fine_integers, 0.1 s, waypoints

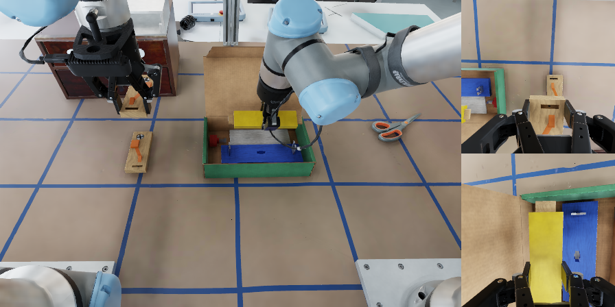R 445 -77 103, 31 1 -95, -95 -2 -31, 44. L 365 211 203, 0 0 -100, -2 100 0, 52. Camera -78 32 577, 65 -3 -76, -2 -100 2
44472,-7727,10327,-20661,20308,-3146,4410,36472,21134,20295,-329,31413,-26,5239

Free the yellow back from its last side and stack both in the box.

44475,-7770,10154,-20672,20254,-3085,438,36463,21177,20121,-429,31416,37,1291
